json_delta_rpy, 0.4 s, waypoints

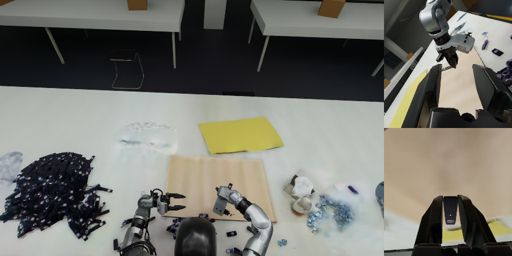R 366 -131 84, 32 -16 -93, 43 90 -1, 17. L 284 72 177, 6 -100 0, -74 -5 -67, 37. Camera -101 22 1073, 68 4 -73, 8 -100 2

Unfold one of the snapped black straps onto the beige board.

{"right": {"position": {"x": 1.2, "y": -0.4, "z": -1.7}, "rotation": {"roll": -0.1, "pitch": -0.4, "yaw": -0.1}, "grip": 0.00}, "left": {"position": {"x": 0.0, "y": -0.1, "z": 0.0}, "rotation": {"roll": 0.0, "pitch": 0.1, "yaw": -0.1}, "grip": 0.47}}
